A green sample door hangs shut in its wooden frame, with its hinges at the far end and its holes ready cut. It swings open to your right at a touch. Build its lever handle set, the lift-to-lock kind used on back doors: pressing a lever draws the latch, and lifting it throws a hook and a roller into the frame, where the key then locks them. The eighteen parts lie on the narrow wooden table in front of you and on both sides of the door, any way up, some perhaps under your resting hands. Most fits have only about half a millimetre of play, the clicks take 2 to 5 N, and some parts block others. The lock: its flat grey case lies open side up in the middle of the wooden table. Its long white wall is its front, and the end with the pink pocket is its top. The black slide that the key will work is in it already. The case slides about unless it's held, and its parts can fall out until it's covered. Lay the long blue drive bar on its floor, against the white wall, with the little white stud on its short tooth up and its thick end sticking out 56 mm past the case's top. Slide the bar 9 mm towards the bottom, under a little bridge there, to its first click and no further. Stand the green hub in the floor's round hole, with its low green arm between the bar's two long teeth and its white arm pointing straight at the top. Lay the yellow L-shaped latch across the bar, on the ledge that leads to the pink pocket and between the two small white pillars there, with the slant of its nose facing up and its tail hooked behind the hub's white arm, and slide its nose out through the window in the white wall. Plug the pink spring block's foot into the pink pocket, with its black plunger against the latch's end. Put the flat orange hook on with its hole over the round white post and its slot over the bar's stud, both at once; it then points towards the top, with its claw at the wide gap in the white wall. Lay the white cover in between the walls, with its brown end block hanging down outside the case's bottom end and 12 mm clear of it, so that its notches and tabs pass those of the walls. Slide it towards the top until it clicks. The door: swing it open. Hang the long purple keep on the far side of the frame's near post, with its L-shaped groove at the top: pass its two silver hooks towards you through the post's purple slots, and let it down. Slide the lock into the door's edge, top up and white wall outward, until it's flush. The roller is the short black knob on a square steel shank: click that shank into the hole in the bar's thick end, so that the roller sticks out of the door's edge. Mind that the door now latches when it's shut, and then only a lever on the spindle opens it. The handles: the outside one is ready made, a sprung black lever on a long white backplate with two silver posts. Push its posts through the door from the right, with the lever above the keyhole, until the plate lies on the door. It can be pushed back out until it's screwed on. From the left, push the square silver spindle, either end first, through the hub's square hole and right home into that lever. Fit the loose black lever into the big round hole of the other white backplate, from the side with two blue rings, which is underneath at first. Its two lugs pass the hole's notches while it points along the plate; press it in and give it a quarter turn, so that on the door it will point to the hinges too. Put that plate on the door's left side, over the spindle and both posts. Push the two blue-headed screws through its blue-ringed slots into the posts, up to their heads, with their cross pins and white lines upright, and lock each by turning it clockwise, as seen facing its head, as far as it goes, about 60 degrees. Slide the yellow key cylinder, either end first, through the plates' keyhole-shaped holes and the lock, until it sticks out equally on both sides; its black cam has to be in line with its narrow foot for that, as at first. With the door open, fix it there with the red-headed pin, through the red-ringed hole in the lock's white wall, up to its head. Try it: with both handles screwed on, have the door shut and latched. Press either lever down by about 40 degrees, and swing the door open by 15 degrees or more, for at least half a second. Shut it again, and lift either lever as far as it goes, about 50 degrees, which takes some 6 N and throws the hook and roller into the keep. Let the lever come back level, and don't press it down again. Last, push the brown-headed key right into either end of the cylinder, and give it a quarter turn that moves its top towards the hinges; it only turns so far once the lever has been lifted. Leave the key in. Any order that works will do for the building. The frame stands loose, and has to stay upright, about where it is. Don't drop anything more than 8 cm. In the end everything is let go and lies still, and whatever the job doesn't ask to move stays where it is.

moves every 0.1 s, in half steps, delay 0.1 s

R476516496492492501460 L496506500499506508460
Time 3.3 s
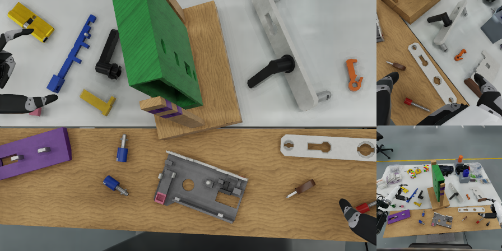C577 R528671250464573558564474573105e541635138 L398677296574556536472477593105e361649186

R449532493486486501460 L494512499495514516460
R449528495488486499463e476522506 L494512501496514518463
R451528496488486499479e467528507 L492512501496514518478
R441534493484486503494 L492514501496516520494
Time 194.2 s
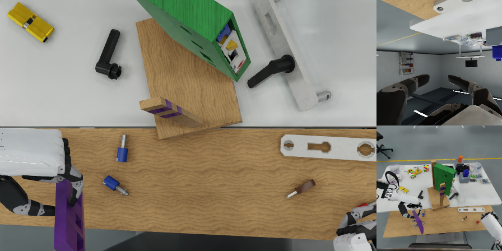C577 R534674232557543569424496565026e552616132 L423654236529561426588513546018e337599219

R529520467489516513500e497484486
R525520470491514511500e499484488
R520516472493512509500e499488492
R518514476493510507500e499490492
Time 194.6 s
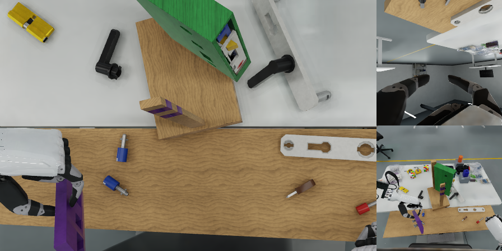C577 R540677227560552560432494573026e552613130 L423654236529561426588513546018e337599219

R514510481494508505500e499492494
R509508487496506504500e500494496
R505504491e500496498
R502502496e500498498
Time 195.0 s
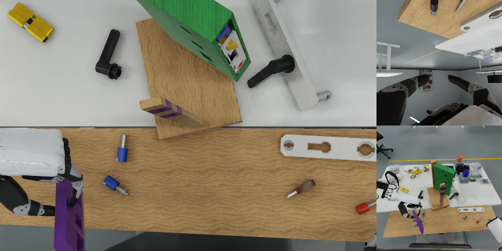C577 R542679224561556556436494576026e552612129 L423654236529561426588513546018e337599219

hold
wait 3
R502530500
R502560500
R502560504e459556492
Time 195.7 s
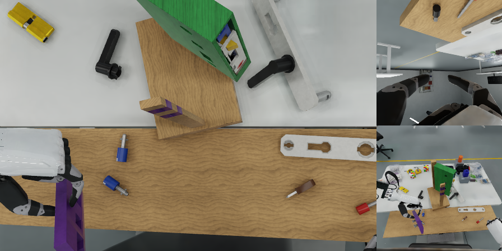C577 R542685223561556556435495576026e549615129 L423654236529561426588513546018e337599219

R503558506e449558491
R498568500
R500560502
R501532506
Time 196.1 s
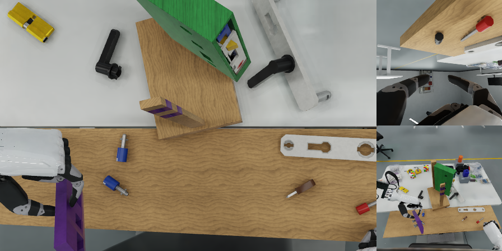C577 R542697223561556556435494576026e542625129 L423654236529561426588513546018e337599219

R501526506e461530495
R500530504e453532492
R493538495
R498528498
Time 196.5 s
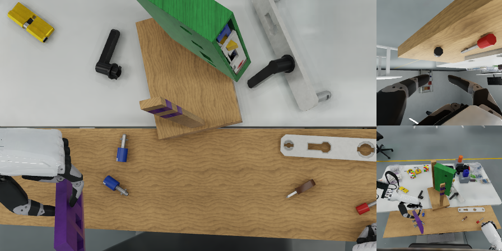C577 R542703223561556556436494576026e536631129 L423654236529561426588513546018e337599219

R500518502
R500514502e463518495
R498512502e455520492
R491518495
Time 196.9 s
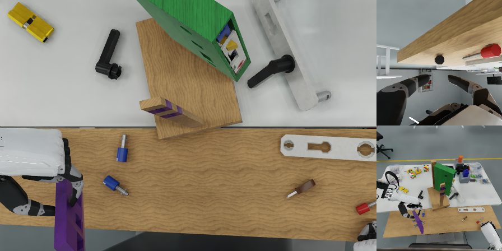C577 R542706224561555557435494576026e532634130 L423654236529561426588513546018e337599219

R498516498
R502512502
R500508502e478512500
R498504502e478508498
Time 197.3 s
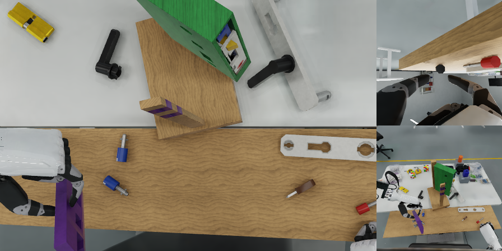C577 R543708224561555557435494576026e529636130 L423654236529561426588513546018e337599219

R494506499
hold
hold
hold
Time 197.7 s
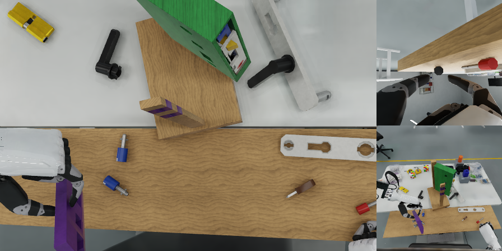C577 R542709224561556556436494576026e527636130 L423654236529561426588513546018e337599219

hold
hold
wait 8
L489494511497486490490
L478488522494472482490
